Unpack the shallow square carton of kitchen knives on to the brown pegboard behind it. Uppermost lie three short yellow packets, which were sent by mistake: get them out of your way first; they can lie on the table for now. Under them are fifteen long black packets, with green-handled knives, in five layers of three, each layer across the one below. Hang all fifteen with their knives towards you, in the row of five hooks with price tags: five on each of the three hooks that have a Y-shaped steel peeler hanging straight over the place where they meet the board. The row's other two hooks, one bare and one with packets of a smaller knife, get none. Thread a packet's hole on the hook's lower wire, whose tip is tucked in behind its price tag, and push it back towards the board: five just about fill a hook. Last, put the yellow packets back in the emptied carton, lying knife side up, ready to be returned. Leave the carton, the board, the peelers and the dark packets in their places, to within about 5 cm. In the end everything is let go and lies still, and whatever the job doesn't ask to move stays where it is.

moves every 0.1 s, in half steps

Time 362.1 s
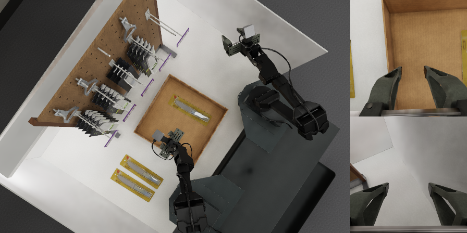C587 R561792356458556572411491456069 L488837236470593520555500583042

L469498456
L470500455504502499500
L469502446504504499500
L456502433506502501500
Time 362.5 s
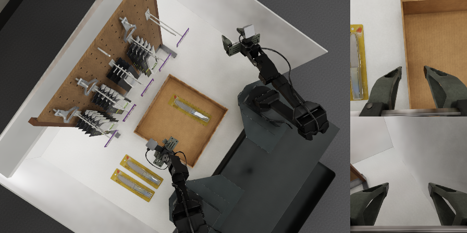C587 R561792356458556572411491456069 L482836227471593522557499582042

L471502452
L474504453
L472508444504502502500
L459510431
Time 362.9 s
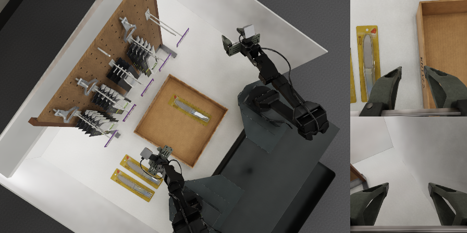C587 R561792356458556572411491456069 L475837218469592524557498582042

L474508453
L478510452502500503500
L478514445
L467516428502500503500
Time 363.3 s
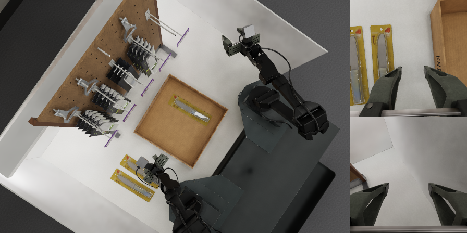C587 R561792356458556572411491456069 L469838208467591525558499581042

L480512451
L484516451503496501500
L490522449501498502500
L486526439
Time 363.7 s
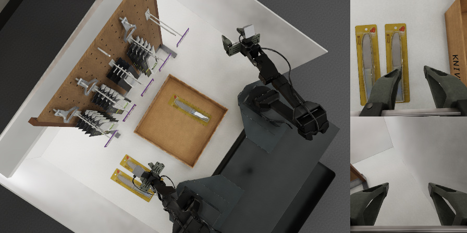C587 R561792356458556572411491456069 L465840199465590525557499582042

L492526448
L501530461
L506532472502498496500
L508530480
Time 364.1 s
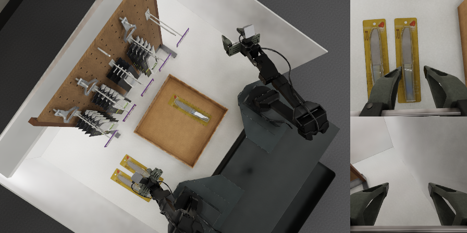C587 R561792356458556572411491456069 L463844193464590525557499582042

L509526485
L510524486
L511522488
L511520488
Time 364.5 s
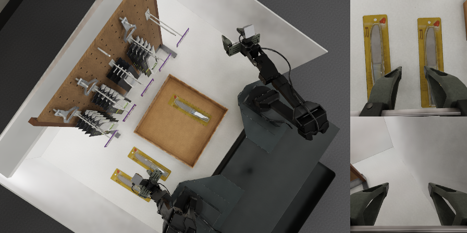C587 R561792356458556572411491456069 L463847191464590526556499583042

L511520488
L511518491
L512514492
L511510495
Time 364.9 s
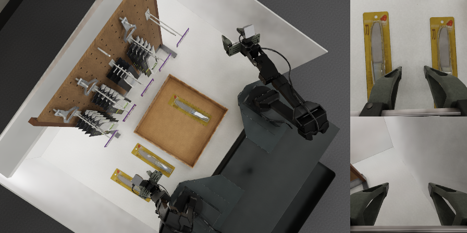C587 R561792356458556572411491456069 L462849190464590526556498583042

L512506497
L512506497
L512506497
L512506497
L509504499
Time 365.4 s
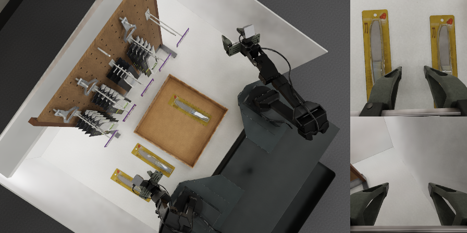C587 R561792356458556572411491456069 L463849189465590526556498583042

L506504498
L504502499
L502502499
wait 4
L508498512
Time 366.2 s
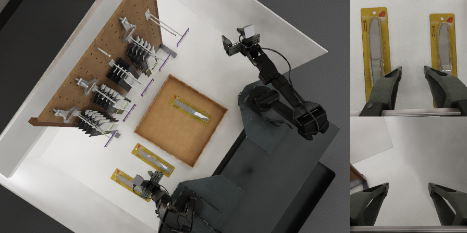C587 R561792356458556572411491456069 L464850189465590525555498584042

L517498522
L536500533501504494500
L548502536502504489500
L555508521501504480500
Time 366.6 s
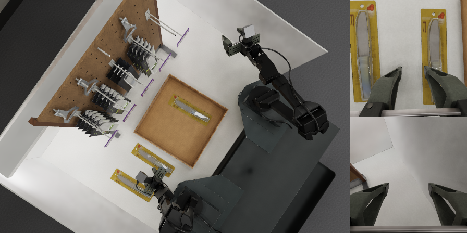C587 R561792356458556572411491456069 L470850194470592526554494584042

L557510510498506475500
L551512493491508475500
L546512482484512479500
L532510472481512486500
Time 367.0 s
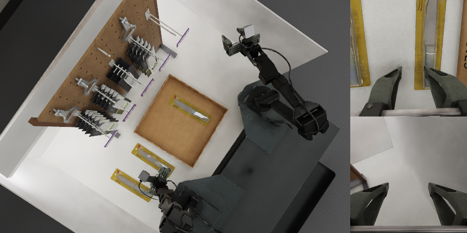C587 R561792356458556572411491456069 L479853192485597521552489585042

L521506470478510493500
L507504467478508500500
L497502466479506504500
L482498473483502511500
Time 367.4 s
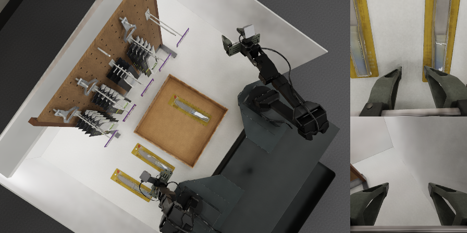C587 R561792356458556572411491456069 L481854186487599509554499584042

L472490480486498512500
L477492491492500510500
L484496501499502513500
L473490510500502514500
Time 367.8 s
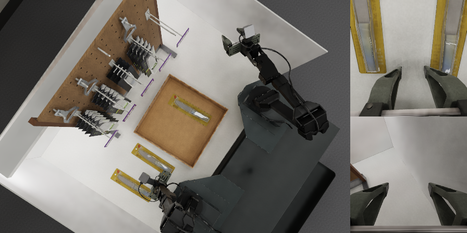C587 R561792356458556572411491456069 L479853183484599504550505586042

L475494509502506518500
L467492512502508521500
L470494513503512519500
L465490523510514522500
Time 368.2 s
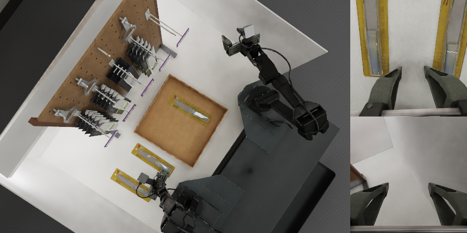C587 R561792356458556572411491456069 L475852184476597505547508588042

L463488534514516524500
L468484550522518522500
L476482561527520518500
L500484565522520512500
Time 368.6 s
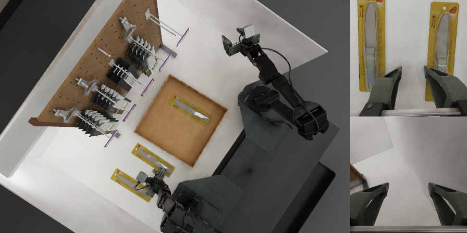C587 R561792356458556572411491456069 L470850191467593517549502587042

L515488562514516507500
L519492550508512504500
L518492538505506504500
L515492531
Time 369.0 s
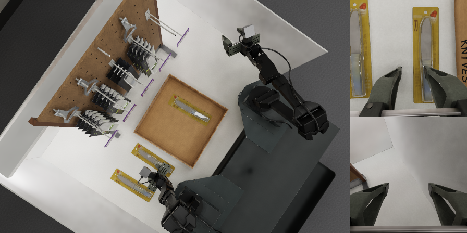C587 R561792356458556572411491456069 L474850198467592522554499584042

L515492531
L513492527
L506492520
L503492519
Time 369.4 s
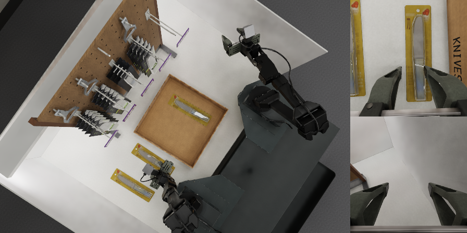C587 R561792356458556572411491456069 L477850201467592522554499584042

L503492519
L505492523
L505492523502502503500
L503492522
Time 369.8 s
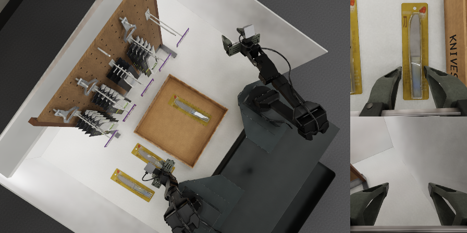C587 R561792356458556572411491456069 L479850202467592521554499584042

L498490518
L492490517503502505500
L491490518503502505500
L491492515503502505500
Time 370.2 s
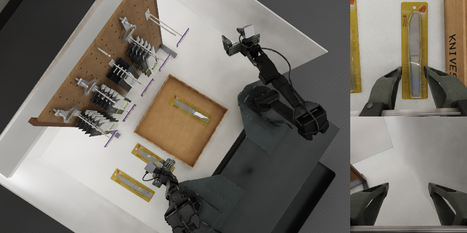C587 R561792356458556572411491456069 L479850202467592521553500585042

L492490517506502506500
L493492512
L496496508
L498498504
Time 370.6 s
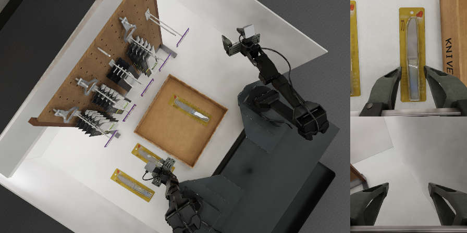C587 R561792356458556572411491456069 L478849204466591523554499584042

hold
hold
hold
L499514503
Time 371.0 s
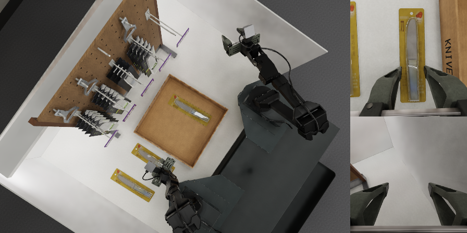C587 R561792356458556572411491456069 L478849204465591523554499584042

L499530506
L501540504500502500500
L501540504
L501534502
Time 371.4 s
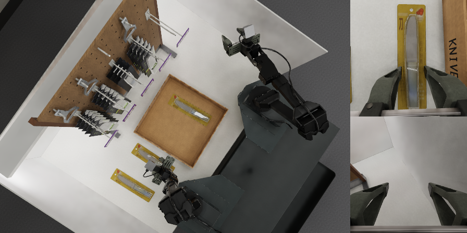C587 R561792356458556572411491456069 L478855205465590524553498585042

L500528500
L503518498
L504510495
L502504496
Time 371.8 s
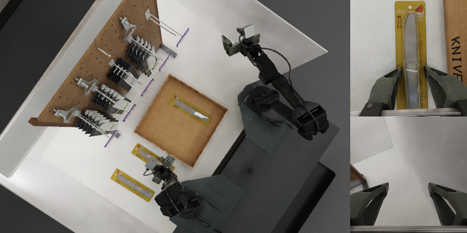C587 R561792356458556572411491456069 L478857206465590525554498584042

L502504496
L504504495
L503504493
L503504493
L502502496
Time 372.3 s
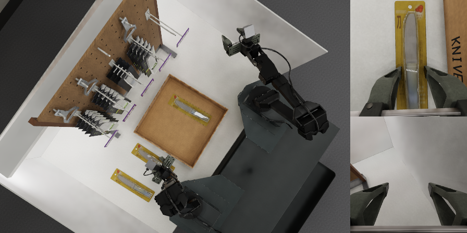C587 R561792356458556572411491456069 L478857206465590525554498584042

L502502496500500500460
L504502495500500500460
L502502496499500498472
L502502496499500498472
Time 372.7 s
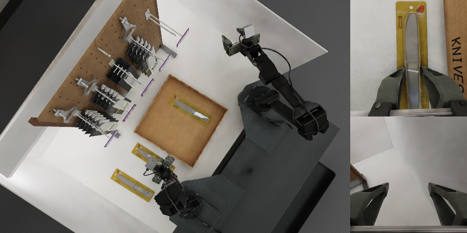C587 R561792356458556572411491456069 L477857206464590525554498584028

L503502498499500498472
L501486497
L501470497
L499446498
L497432499
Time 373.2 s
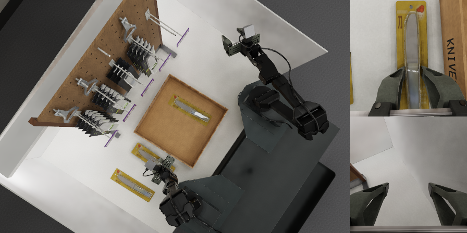C587 R561792356458556572411491456069 L478852206466591524556499583028

L497434495
L501446497504494499490
L498456497504492499490
L498464497504490499490
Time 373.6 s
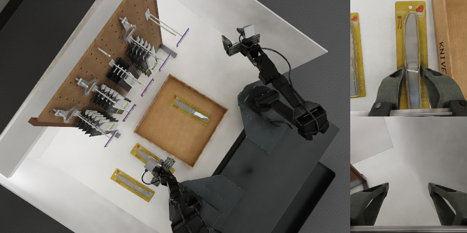C587 R561792356458556572411491456069 L478843205465590524558501581028

L499466503506490498490
L501478502505490497490
L501488504505490497490
L499494506506494498490
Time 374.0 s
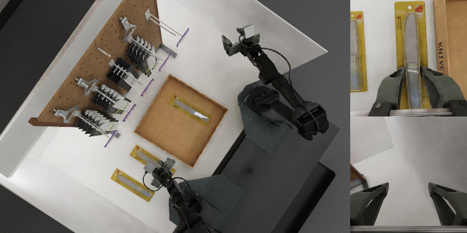C587 R561792356458556572411491456069 L478840205465591524555499584028

L497494509
L496494508
L496494505
L496494505
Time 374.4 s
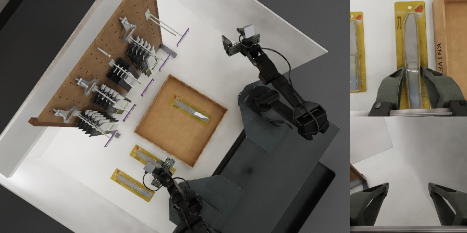C587 R561792356458556572411491456069 L478840205465590525555498584028

L495496503
L497498502
L497498502
hold
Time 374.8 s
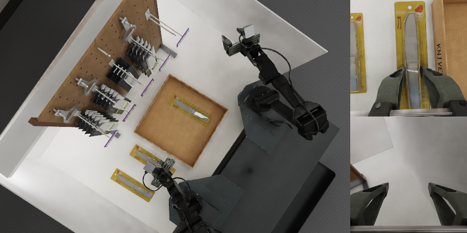C587 R561792356458556572411491456069 L478840205465590525555498583028

L497498502
hold
hold
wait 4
L501490516
